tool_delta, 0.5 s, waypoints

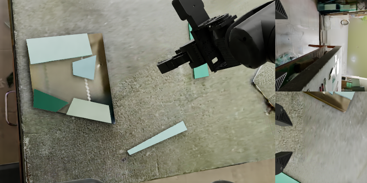R 353 759 254, -7 99 9, 81 0 59, 59. L -292 770 390, 1 30 95, 100 -1 -1, 108. Camera 845, 32 93 20, 95 -33 0

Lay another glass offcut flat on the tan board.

R491653534493500559501
